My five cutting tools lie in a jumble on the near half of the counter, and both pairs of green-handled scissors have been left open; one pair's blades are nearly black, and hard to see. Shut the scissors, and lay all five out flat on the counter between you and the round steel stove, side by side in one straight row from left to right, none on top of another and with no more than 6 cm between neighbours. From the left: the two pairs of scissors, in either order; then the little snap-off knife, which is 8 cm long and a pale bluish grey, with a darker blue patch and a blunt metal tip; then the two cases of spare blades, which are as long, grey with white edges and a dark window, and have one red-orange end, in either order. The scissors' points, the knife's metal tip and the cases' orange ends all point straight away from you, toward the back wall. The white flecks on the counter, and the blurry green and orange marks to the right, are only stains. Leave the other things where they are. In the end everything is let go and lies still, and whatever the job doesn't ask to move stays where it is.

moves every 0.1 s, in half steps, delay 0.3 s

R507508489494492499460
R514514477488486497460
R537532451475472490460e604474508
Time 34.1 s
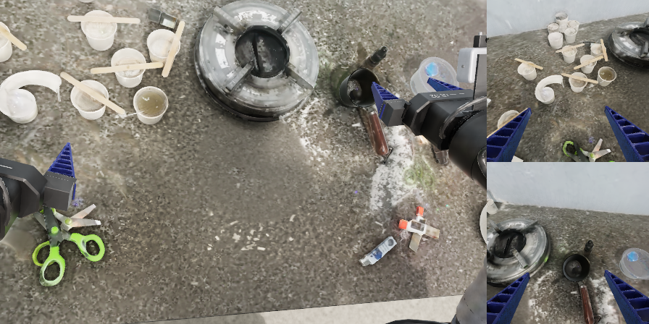C568 R599635331484557581598500519104e616633227 L466636297516557581598501480103e455611179

R545546430465456485474e636458509
R568556418460452476487
R567560412458448474500
R567558410463446470500e598434501
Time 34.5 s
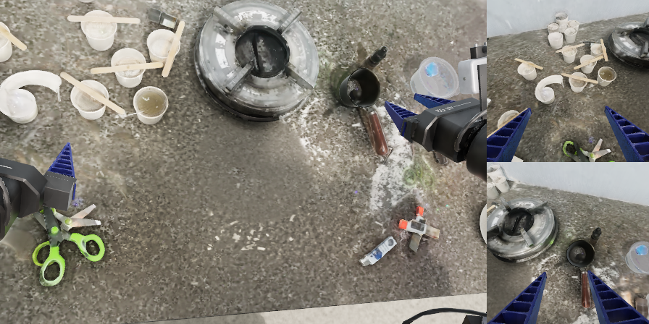C568 R601640323472568568593501537053e628629228 L466636297516557581598501480103e455611179

R563558412465446467500e595428499
R563564406468446461500
R561562405470444459500
R555558411476448460500e549444493
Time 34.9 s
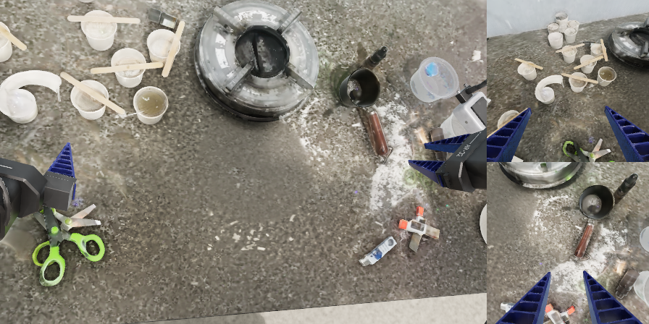C568 R614652304468589533570499571046e650618229 L466636297516557581598501480103e455611179

R552554417482452460500e549440491
R536538437487464471500
R520524460492478483500
R512510483497488492500e514476501
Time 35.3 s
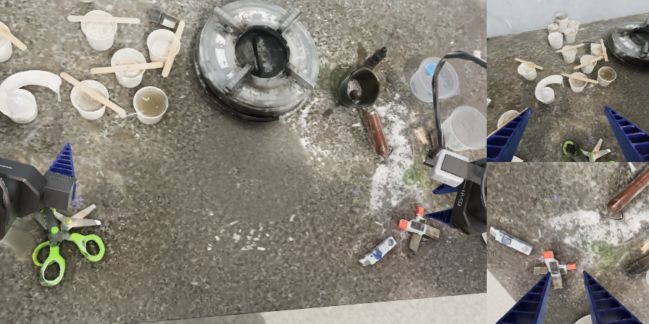C568 R627664286489599506537498593046e661606229 L466636297516557581598501480103e455611179

R503504492e512480503
hold
hold
hold
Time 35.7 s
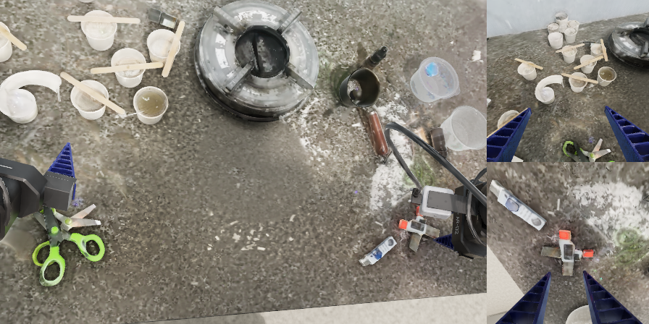C568 R631669278500600500523500597045e665601228 L466636297516557581598501480103e455611179

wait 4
R496512504
R489526505
R490534503e505490511
R494536501500498500500e509482511
R502526498
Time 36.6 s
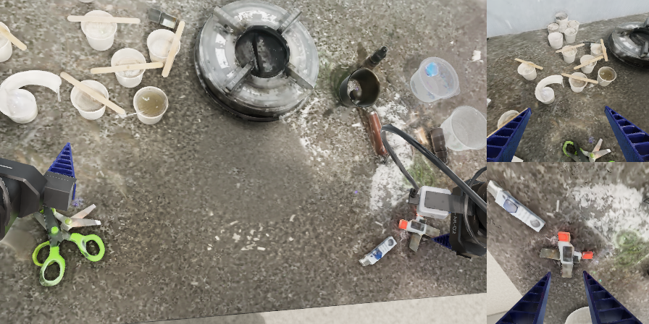C568 R630670279501600501523499597045e665601229 L466636297516557581598501480103e455611179

R502518496
R502508500
R500504498e504490504
Re506490503
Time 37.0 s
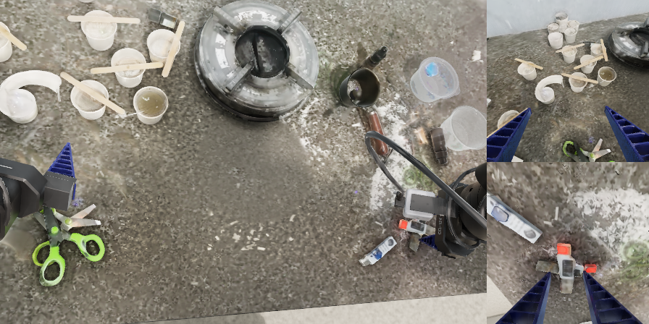C568 R629676279501600501522499598045e665600230 L466636297516557581598501480103e455611179

hold
hold
hold
R502500498500500500463
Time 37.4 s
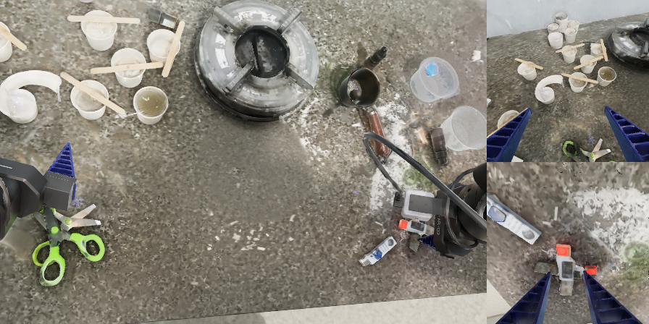C568 R629677279501600501522499598045e666599231 L466636297516557581598501480103e455611179

R502500498500500500463
R500500500500500500478
R500500500500500500491e507482507
R500500500500500500491e509480509
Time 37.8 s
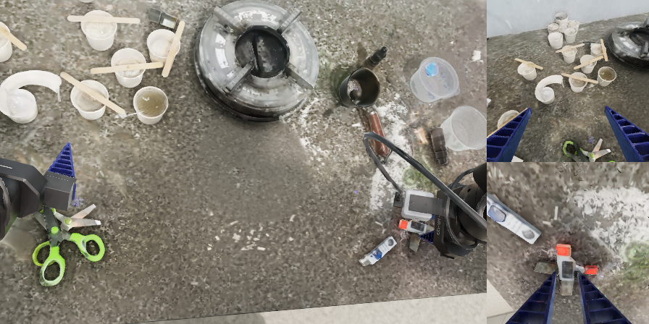C568 R629677279501600501522499598025e666598231 L466636297516557581598501480103e455611179

R502500500500500500491
R500486500
R500472500
R502458500
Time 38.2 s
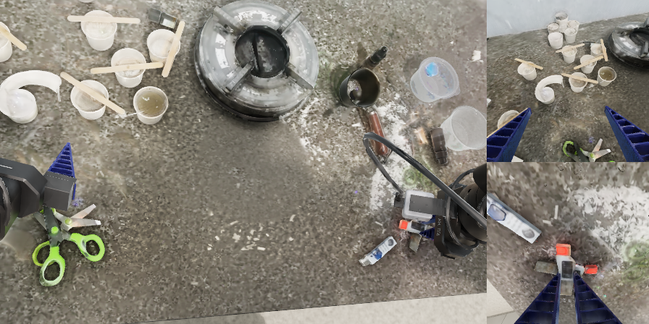C568 R629677279501600501522499598019e667596232 L466636297516557581598501480103e455611179

R502448502e519452516
R502466504e515460515
R500490504
hold
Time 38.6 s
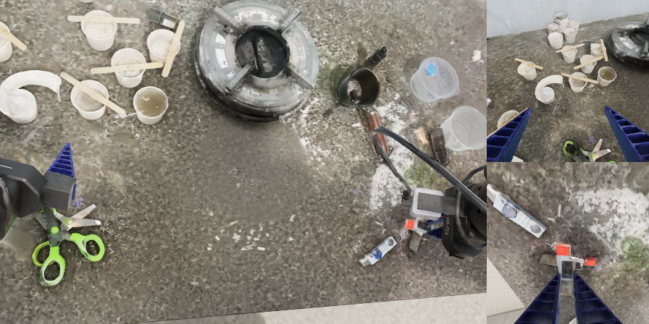C568 R629671279500600500522500597019e668594232 L466636297516557581598501480103e455611179

hold
hold
R482502500500514500490
R466506503500528500490
R429512507500552500490
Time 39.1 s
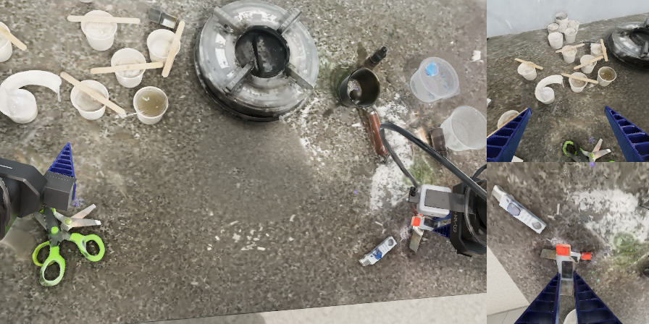C568 R630668279500600501522499598019e669591234 L466636297516557581598501480103e455611179

R401516511500576500490e441560567
R382516513500586502490e427558573
R384518513500588500490
R382520511500588500490
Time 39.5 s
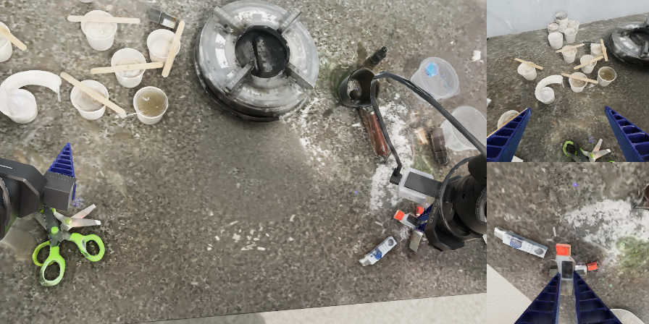C568 R619670280501600501553499585019e662599240 L466636297516557581598501480103e455611179

R386518511498586500490e409544548
R415518508498564500490e438518538
R443520509500542500490
R474520504500522500490
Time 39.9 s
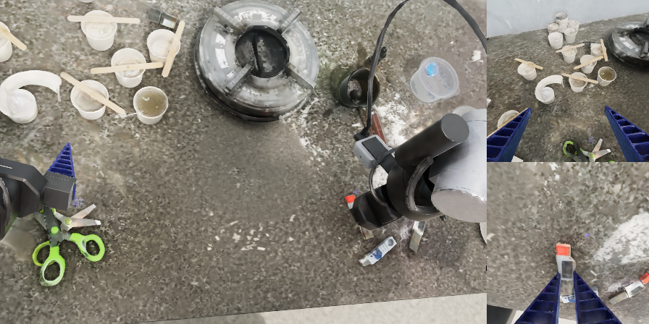C568 R594673283501600500595499532019e645612251 L466636297516557581598501480103e455611179

R492518501e509484515
R502514500e518472520
R506510501
R504506500
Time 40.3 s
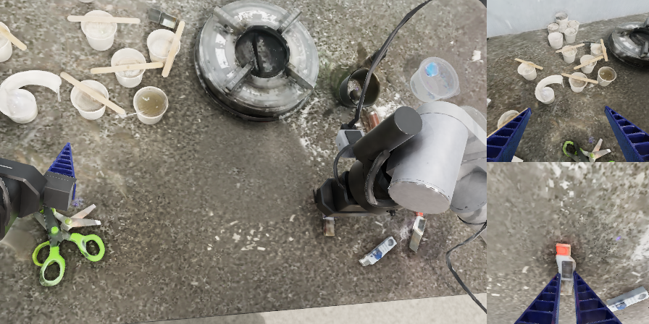C568 R583677284500600500600500506019e636615255 L466636297516557581598501480103e455611179

R504504500e505490507
Re505490507
hold
hold
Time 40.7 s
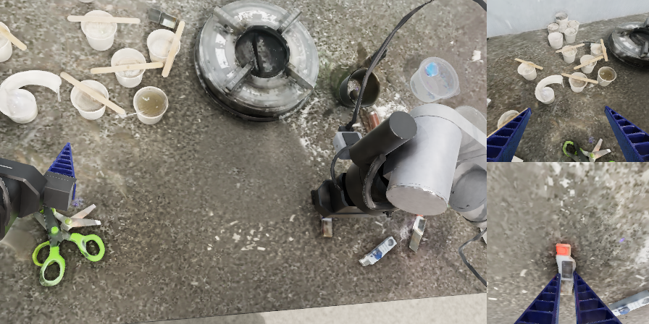C568 R583679284500600500600500506019e638613257 L466636297516557581598501480103e455611179

hold
R502500500500500500524
R500498500500500500524
R500480500500500500516e510472523
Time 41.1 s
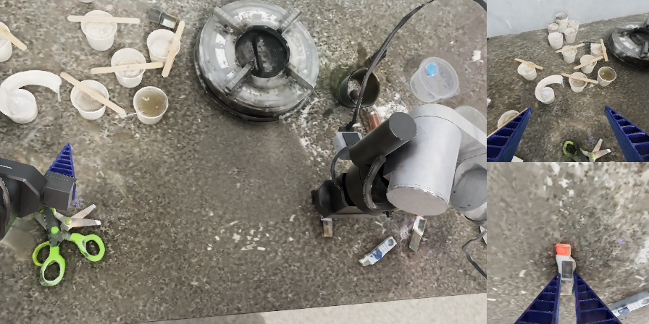C568 R583679284500600500600500506019e639611258 L466636297516557581598501480103e455611179

R500462500e515458532
R514454503502502498500
R526454496500506500500
R567470492502518500500e568450482
